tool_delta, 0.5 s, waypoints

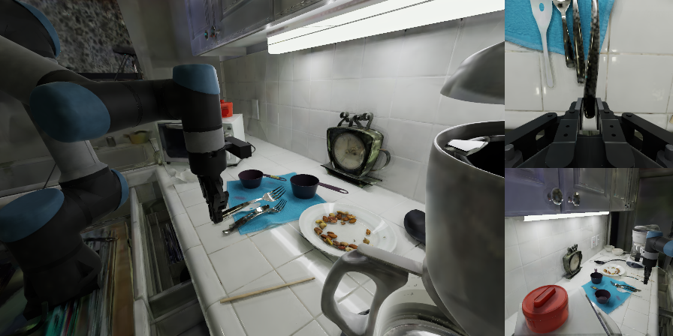R -99 277 410, 0 100 0, 50 0 -86, 14. Camera 356, -2 39 92, 100 5 0

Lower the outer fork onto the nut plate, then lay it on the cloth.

R641618468504464527486
